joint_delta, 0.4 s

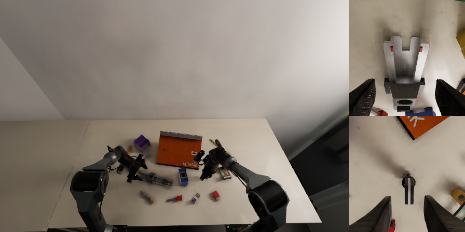R joints 26 100 -61 1 56 -23, 284 -177 79, 0 0 -100, 71 -70 0, 37. L joints 0 110 -58 -37 57 -50, 296 194 45, -12 -48 -87, 96 -27 2, 67. Camera -52 34 926, 67 -2 -74, -1 -100 2

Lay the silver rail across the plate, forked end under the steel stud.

R500500500500500500499 L484522513481470523499
